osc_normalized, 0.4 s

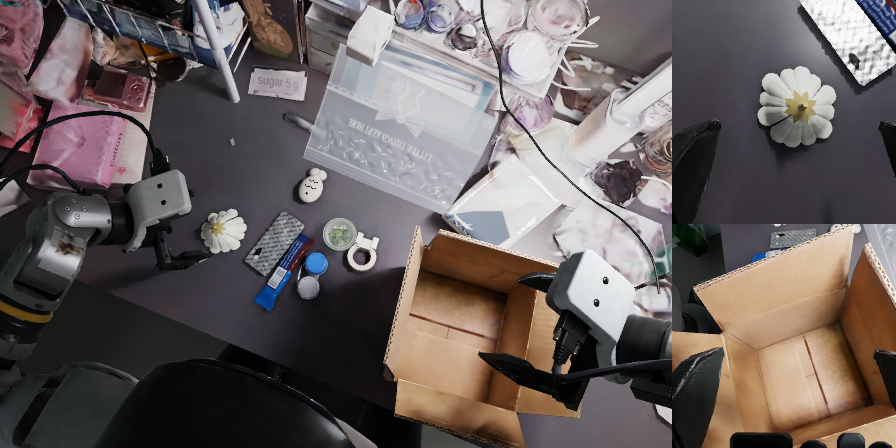R 202 -148 221, 1 69 -72, 96 -20 -18, 82. L 201 220 60, 40 -47 -79, -75 -66 1, 82. Camera 99 -14 727, 24 10 -97, 37 -93 0

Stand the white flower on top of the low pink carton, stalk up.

[0.000, 0.000, 0.000, 0.000, 0.000, 0.000, -1.00, 0.058, -0.070, -0.250, 0.000, 0.000, 0.000, -1.00]
